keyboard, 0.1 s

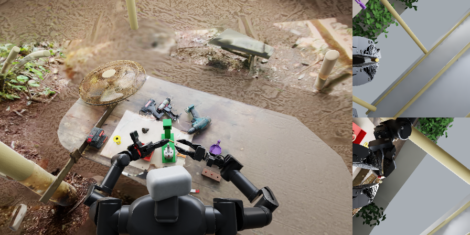R 26 1096 543, -93 -15 34, 36 -59 72, 25. L -28 1096 561, 85 -52 10, -31 -64 -70, 7. Camera 1357, 2 83 55, 100 -2 0

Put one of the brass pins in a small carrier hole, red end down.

R> a2 f5 w1 k1 l1 x1 L> x7
